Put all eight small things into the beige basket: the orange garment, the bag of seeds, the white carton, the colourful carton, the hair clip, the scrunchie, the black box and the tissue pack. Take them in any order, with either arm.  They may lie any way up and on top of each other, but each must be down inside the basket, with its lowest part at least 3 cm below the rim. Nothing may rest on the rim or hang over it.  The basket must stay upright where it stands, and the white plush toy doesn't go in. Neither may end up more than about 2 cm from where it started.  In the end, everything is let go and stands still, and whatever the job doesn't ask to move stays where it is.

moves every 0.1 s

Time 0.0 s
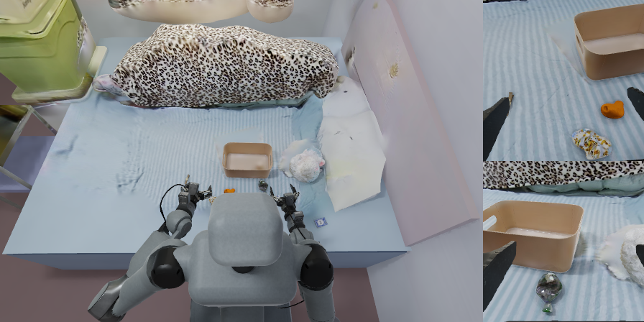C559 R551793394482526595598499519101e576769231 L454789389516554582599496483101e389759257

L506509504499502500500
L512518507498505500500
L515526510495513502486e472482533
L516529510492519503486e460469545
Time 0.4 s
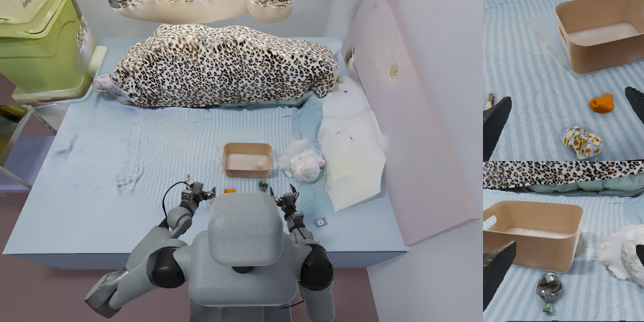C559 R551793394482526595598499519101e576769231 L460795391527558577595495471094e385756265

L510526511492521505482
L510524510492522505490
L508523511492522505487e480477546
L507522512493521506491e485480549
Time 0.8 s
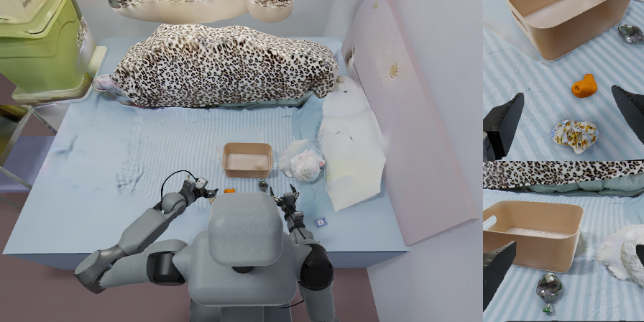C559 R551793394482526595598499519101e576769231 L466804394546568557581495442076e376747283

L506523512493521508490
L509523511494521508494
L510522513495521507500e502493550
L510523511494521508500e505491552
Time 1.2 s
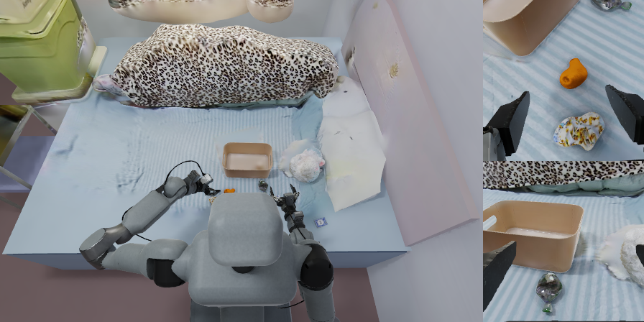C559 R551793394482526595598499519101e576769231 L470813397553577535559496420069e376744302

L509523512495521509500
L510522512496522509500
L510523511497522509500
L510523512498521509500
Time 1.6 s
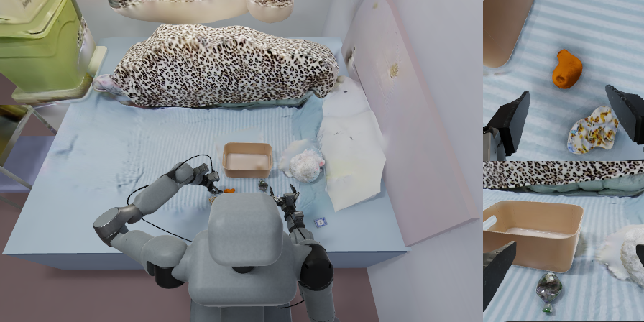C559 R551793394482526595598499519101e576769231 L475822401551585514531498405069e383743321

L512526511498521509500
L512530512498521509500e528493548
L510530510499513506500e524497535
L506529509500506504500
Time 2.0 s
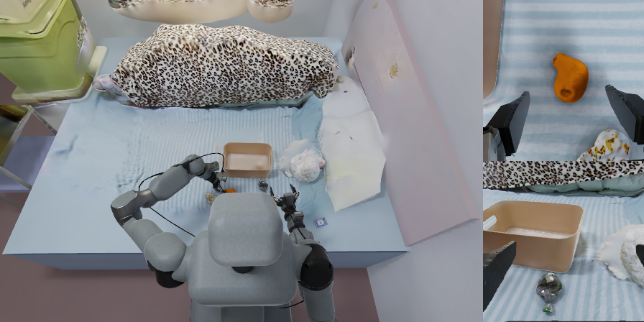C559 R551793394482526595598499519101e576769231 L480832405545589502508498400069e393742336

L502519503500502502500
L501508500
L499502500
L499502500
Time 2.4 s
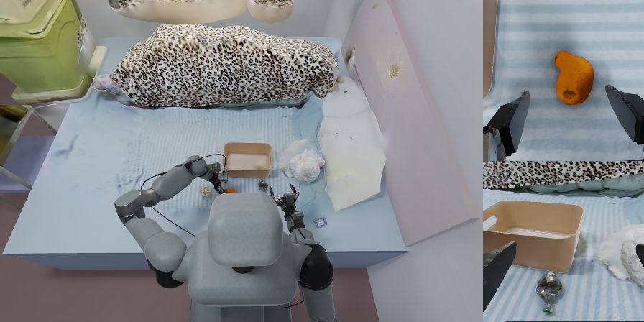C559 R551793394482526595598499519101e576769231 L481835406544590501507498400069e395743338

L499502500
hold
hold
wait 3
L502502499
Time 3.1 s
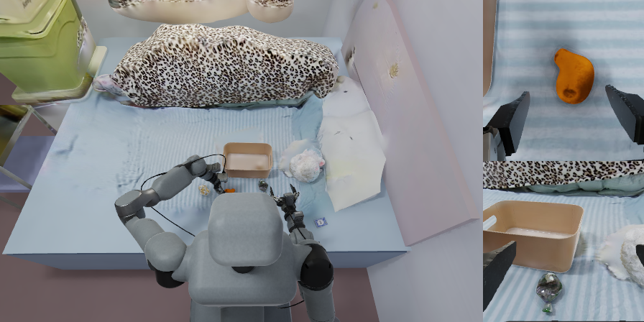C559 R551793394482526595598499519101e576769231 L481836406544590502507498400069e395743338

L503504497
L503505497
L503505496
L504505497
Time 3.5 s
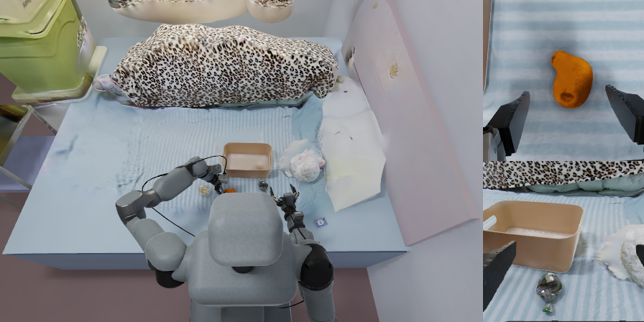C559 R551793394482526595598499519101e576769231 L482837405544590502507498400069e395744337

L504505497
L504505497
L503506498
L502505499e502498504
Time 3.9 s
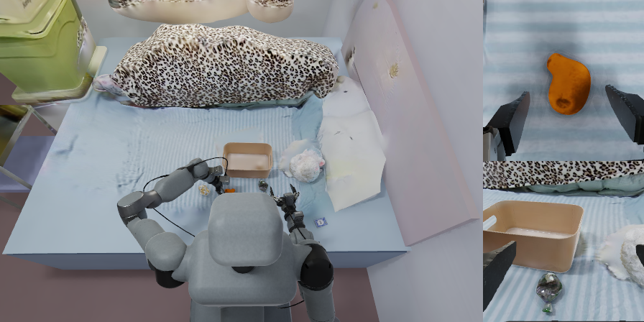C559 R551793394482526595598499519101e576769231 L483840404543590502507498400069e396745337

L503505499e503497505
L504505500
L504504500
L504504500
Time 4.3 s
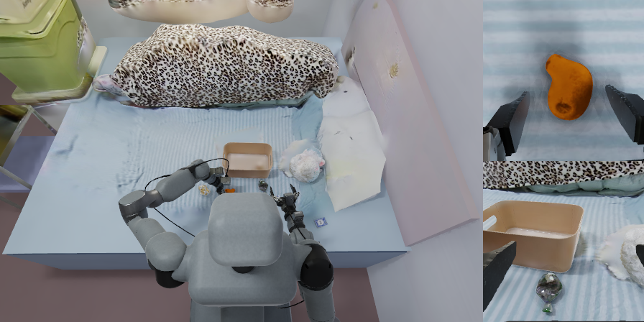C559 R551793394482526595598499519101e576769231 L484842404543590502507499400069e397745339

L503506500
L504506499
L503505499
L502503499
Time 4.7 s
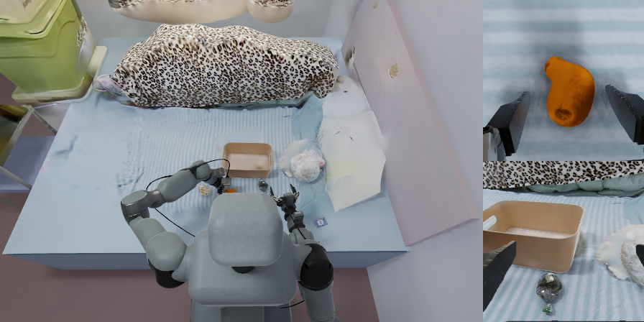C559 R551793394482526595598499519101e576769231 L485844404543590502507499400069e398746339

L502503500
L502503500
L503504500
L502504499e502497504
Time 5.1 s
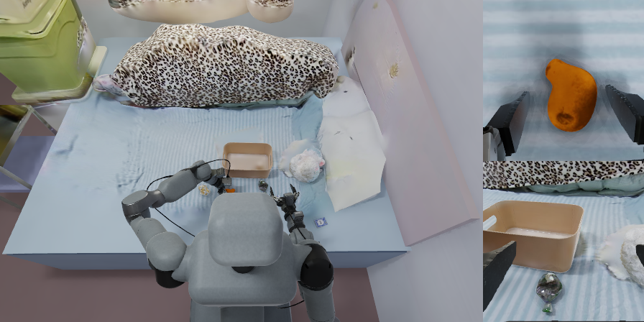C559 R551793394482526595598499519101e576769231 L486845404544590502507499400069e399746339

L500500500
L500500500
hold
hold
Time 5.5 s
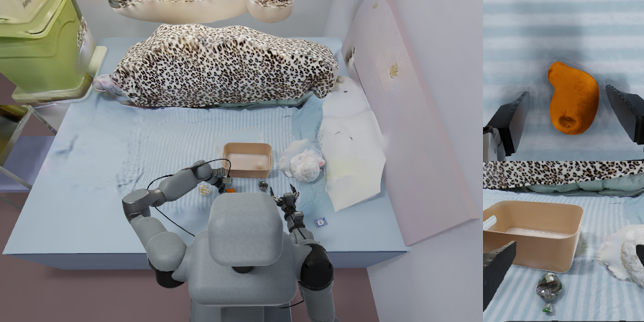C559 R551793394482526595598499519101e576769231 L486845405544590502506499400069e399745340

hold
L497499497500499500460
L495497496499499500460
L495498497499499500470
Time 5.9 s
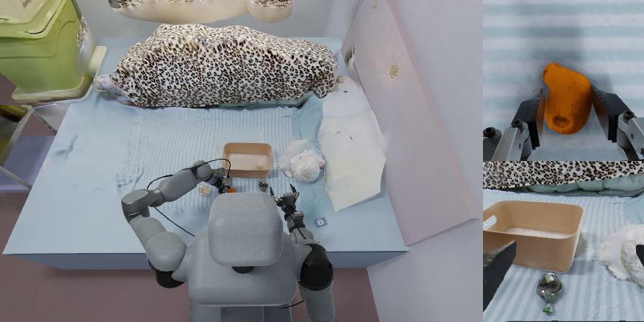C559 R551793394482526595598499519101e576769231 L486844404544590501507498400041e399745340

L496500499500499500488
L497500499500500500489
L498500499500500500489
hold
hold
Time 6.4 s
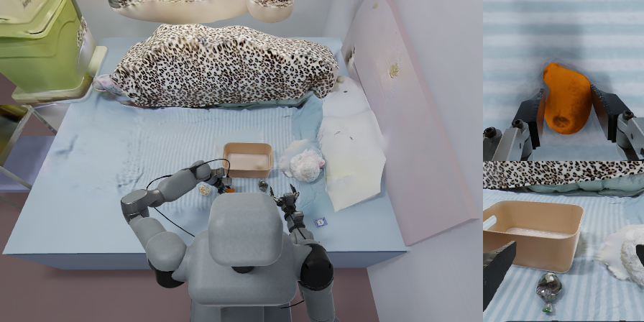C559 R551793394482526595598499519101e576769231 L486844404544590502507498400041e398745339

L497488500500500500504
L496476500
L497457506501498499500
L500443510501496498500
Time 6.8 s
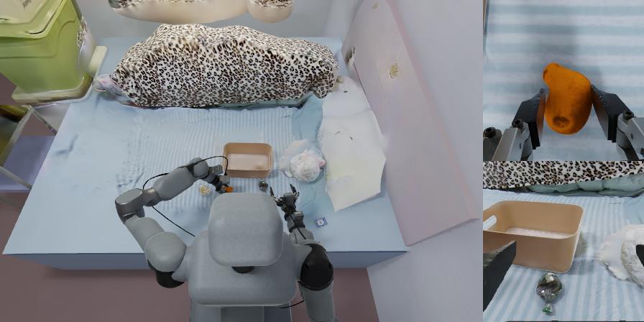C559 R551793394482526595598499519101e576769231 L483834403543590502510497401041e394740339

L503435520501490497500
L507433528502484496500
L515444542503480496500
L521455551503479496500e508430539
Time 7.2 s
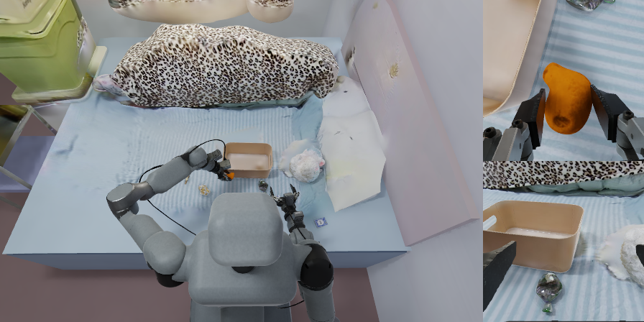C559 R551793394482526595598499519101e576769231 L488812414548587513533496406041e393731342

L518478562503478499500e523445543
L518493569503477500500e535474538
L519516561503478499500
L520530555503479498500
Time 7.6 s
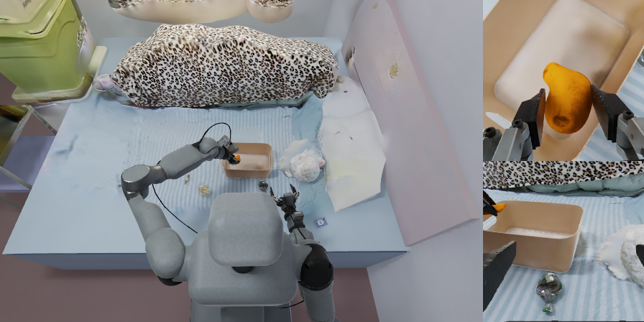C559 R551793394482526595598499519101e576769231 L497812439542585532561499421041e405722355

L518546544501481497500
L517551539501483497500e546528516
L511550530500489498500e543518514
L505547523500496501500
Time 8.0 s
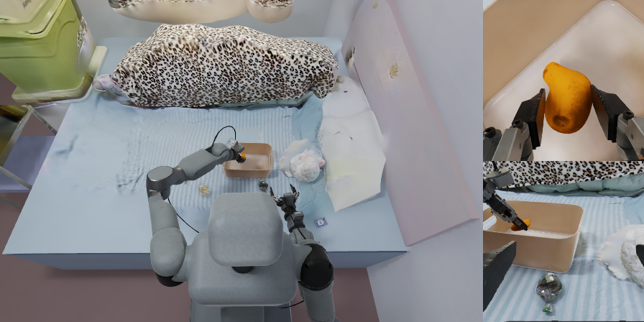C559 R551793394482526595598499519101e576769231 L505831452539583540575497434041e422733360

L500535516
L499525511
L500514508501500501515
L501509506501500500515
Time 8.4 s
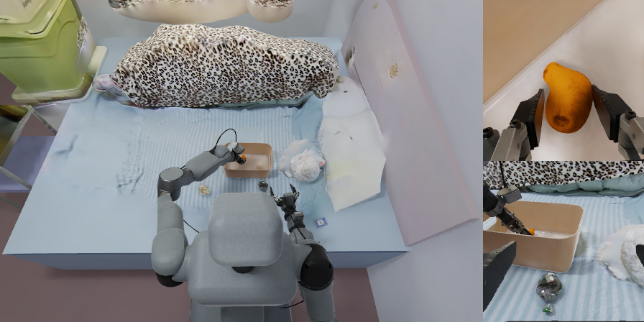C559 R551793394482526595598499519101e576769231 L505840456538583540576497435047e430737361

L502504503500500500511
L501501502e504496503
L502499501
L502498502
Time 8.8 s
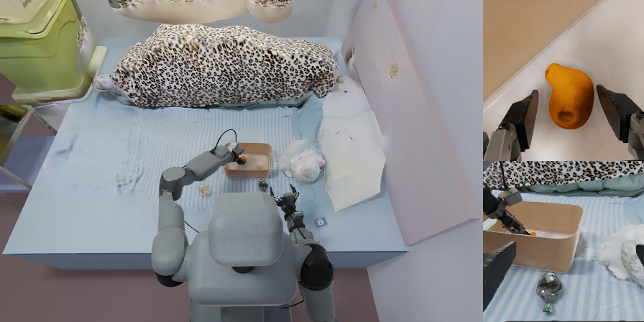C559 R551793394482526595598499519101e576769231 L505842456537584540576498435054e432737362

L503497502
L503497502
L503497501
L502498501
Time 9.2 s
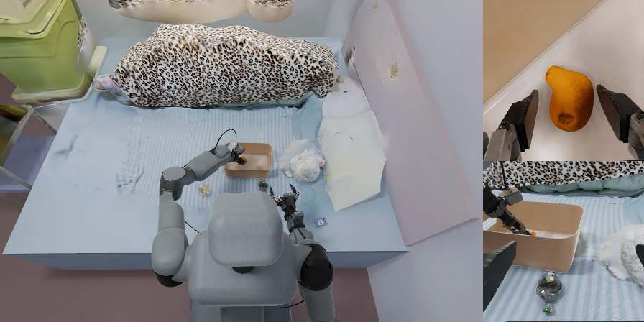C559 R551793394482526595598499519101e576769231 L505841457538583540576498434054e432737362

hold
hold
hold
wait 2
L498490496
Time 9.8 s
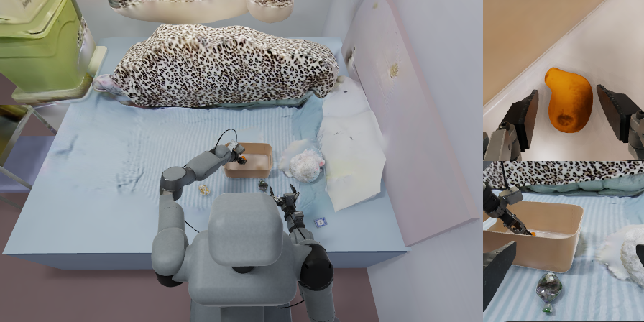C559 R551793394482526595598499519101e576769231 L505840457538583540576498435054e431736362

L497480492
L493465486500498500500
L492455480500496500500
L490452473499489500500
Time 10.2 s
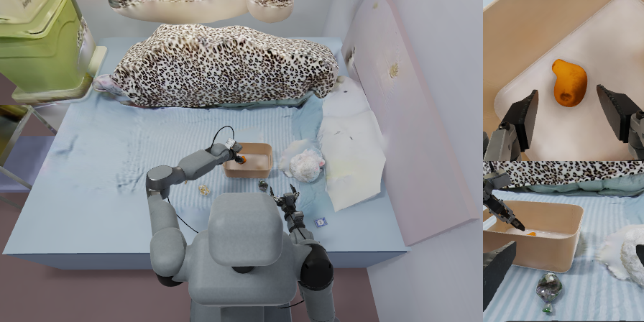C559 R551793394482526595598499519101e576769231 L500827452533584543581499441054e419731360

L488454469497483501500e466481489
L488463465496481500511e473483491
L484469468497481502511
L478480466497480501517
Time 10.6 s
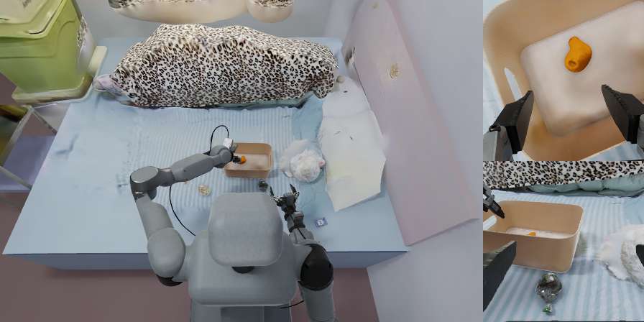C559 R551793394482526595598499519101e576769231 L492813440517587547595498468064e408727356

L478484466497480500511
L474493464495479500508e484494491
L474496465496479500500e486494492
L469500467496479501500
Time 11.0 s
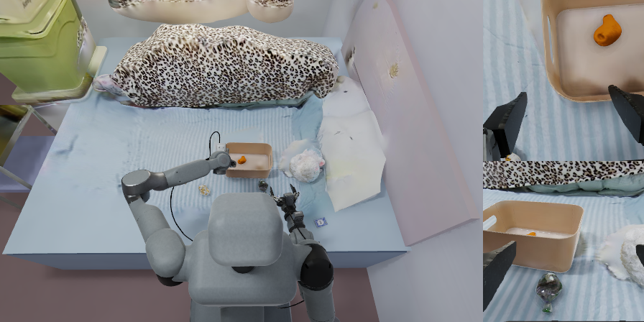C559 R551793394482526595598499519101e576769231 L481810428502589545600498500074e402726352

L470506466495479499500
L470509467496478499500
L469510468496478499500
L471513467495479498500
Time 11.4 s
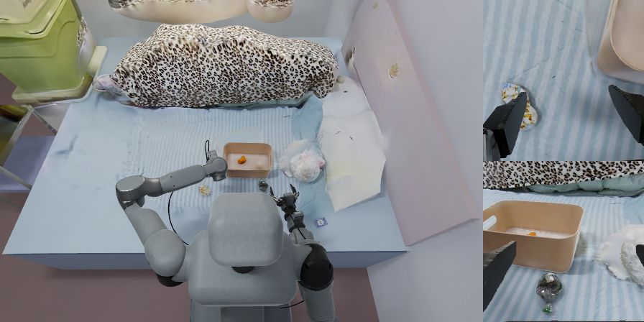C559 R551793394482526595598499519101e576769231 L468814416489592538595498532074e397729347

L468514468496478498500
L468521469497482498500e484499485
L468527470497486498500e483497484
L475528480498492500500
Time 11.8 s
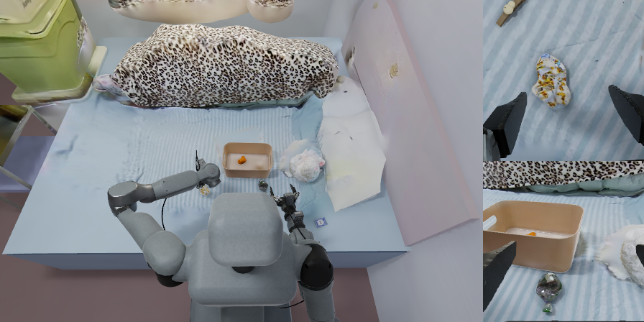C559 R551793394482526595598499519101e576769231 L456822406484594531584497554074e391729342

L485527489498497501500
L494517495
L495507499
hold
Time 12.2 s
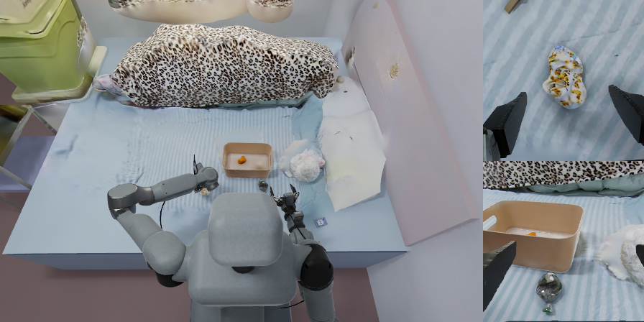C559 R551793394482526595598499519101e576769231 L453827404483594528583498556074e390731340

hold
L498511503
L496521505
L494531505
L492534506
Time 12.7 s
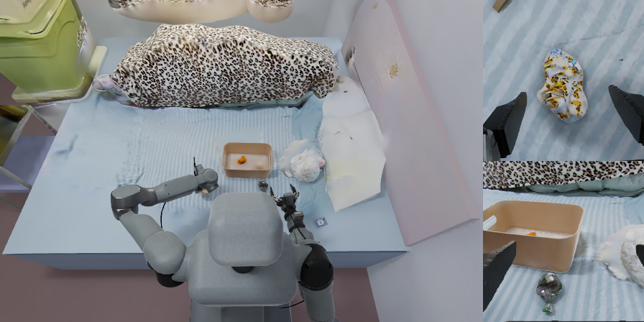C559 R551793394482526595598499519101e576769231 L452835406483594529583497556074e392734341

L493528505
L493521503
L496513503500501500491
L497510502500501500491
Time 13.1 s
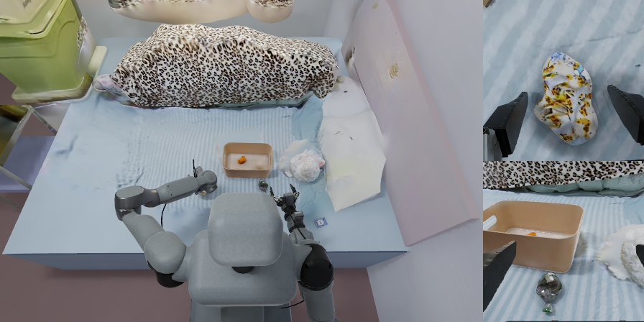C559 R551793394482526595598499519101e576769231 L451843408483594529583497556070e394737341

L498505501500500501464
L499503500500500501469
L499501499500500500478
L498501499500500500491
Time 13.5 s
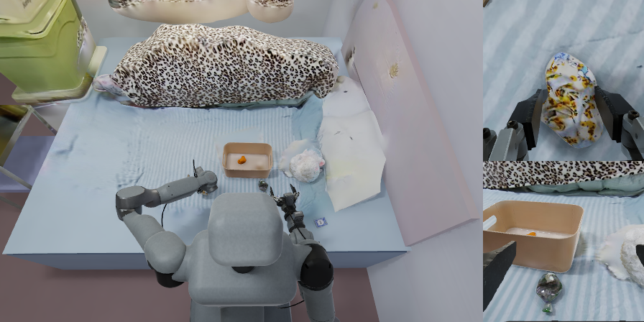C559 R551793394482526595598499519101e576769231 L451844408483594529583498556046e394737341

L499501499500500500491
L499501499500500500491
hold
L500489499500500500504
L501478499
L509461504
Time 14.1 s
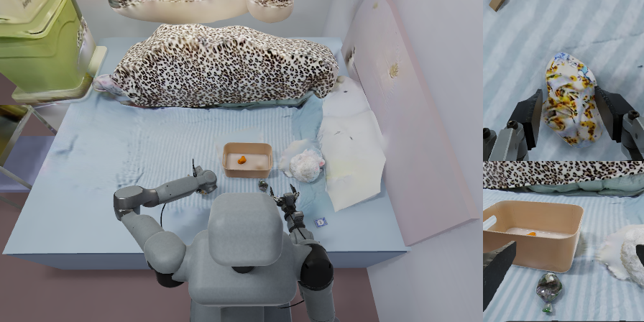C559 R551793394482526595598499519101e576769231 L450839407482594528583499556046e393735341

L517449508501502499500
L528444517500504498500
L534445523499505498500
L542451533499507497500
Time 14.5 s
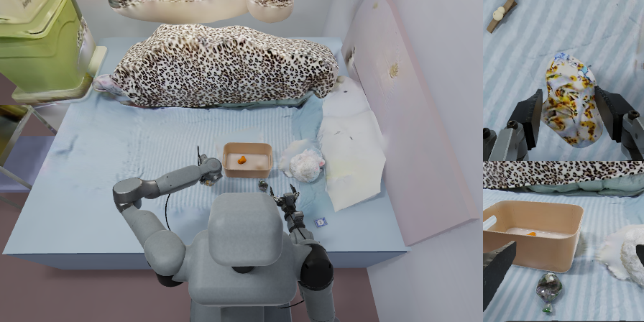C559 R551793394482526595598499519101e576769231 L461819413485595528586499551046e397729347

L544458538498507497500
L545467542498506498500e539482535
L546472544498506498500e544483535
L545483545498506499500
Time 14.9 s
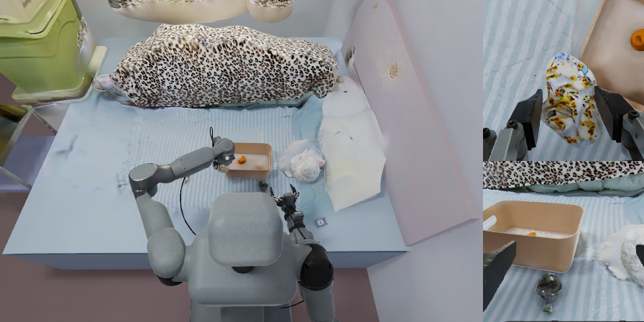C559 R551793394482526595598499519101e576769231 L479807427490596525591498542046e412723359

L545491546497505499500
L540511540497505498500
L532526536497504498500
L514548523497503500500
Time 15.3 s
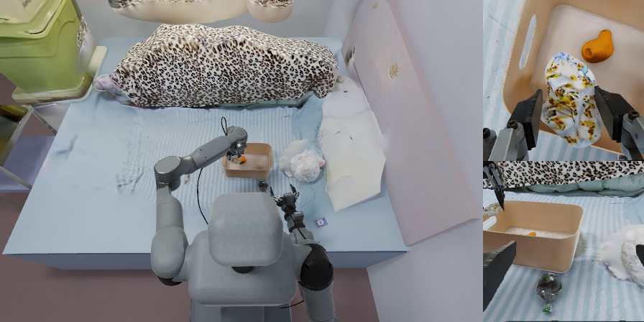C559 R551793394482526595598499519101e576769231 L496813442495597522594497534046e432725366

L505560514498503500500
L497558505e524530495
L495550502e521527494
L501534500
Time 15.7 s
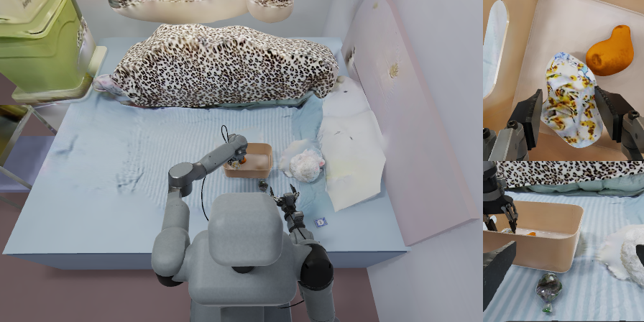C559 R551793394482526595598499519101e576769231 L496834444496598521595498532046e442735365

L501523500
L500514502500500500515
L500510501500500500515
L500505500500500501511
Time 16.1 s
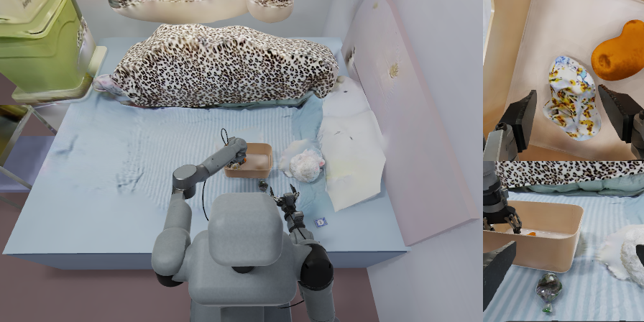C559 R551793394482526595598499519101e576769231 L495840445496598520595497533058e445737364

hold
L502500500
hold
hold
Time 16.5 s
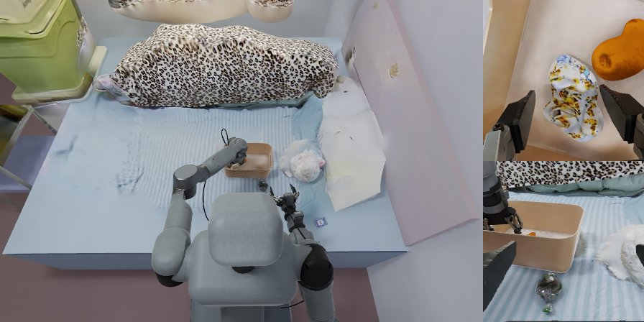C559 R551793394482526595598499519101e576769231 L496840445495598520595498532059e446737364

hold
hold
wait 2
L502489500
L504478499
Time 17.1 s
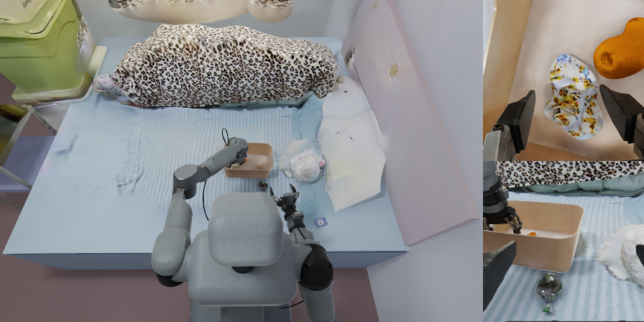C559 R551793394482526595598499519101e576769231 L495838444494598520595500532059e445736364

L506461498
L506451497500501498500
L498443493501505498500
L490440489502509499500
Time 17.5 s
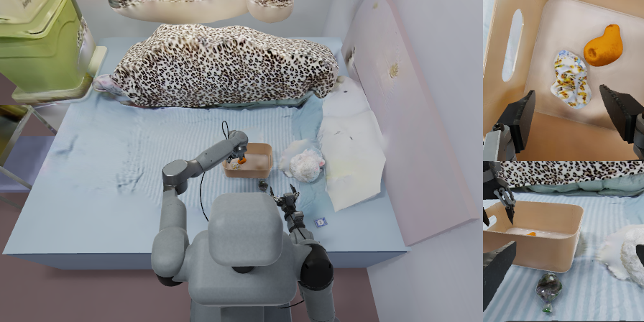C559 R551793394482526595598499519101e576769231 L494819442494598521596499528059e434729365

L472452483503511499487
L463464479504512499487
L451484475503513500482
L448494476503514500489
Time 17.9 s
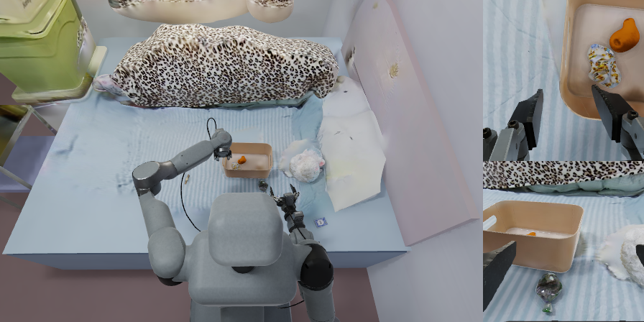C559 R551793394482526595598499519101e576769231 L476808435499597526599498512043e410723358

L444506475503513500493
L443512476503512500500e448488462
L445518474502512500500e455486461
L444517476502513500500
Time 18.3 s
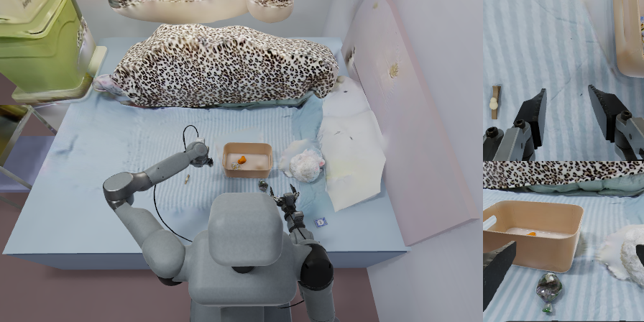C559 R551793394482526595598499519101e576769231 L453813427504595531600498493039e389719343

L444518477502512500500
L443520476502511500500
L448522476500508500500e477482470
L451520480500505500500
